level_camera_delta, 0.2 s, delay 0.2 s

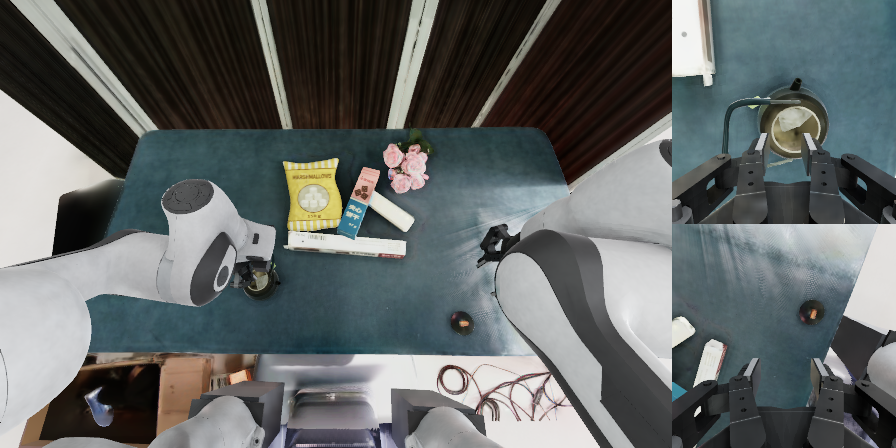R 274 514 120, -4 100 -3, 28 -2 -96, 45. L -214 674 178, 0 100 -6, -6 -6 -100, 30. Camera 775, -2 92 40, 100 2 0

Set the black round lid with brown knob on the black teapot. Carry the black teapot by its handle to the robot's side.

R534618467493425511492 L500497576462500503499
